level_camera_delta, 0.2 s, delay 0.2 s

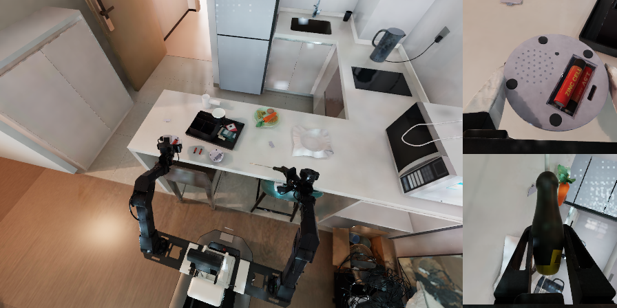R 285 877 441, -31 46 83, -28 -88 39, 28. L -359 925 658, -9 34 94, 100 3 8, 88. Camera 1023, 0 85 53, 100 0 0

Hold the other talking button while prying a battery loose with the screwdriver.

R500500500500500500472 L458532510499490497459
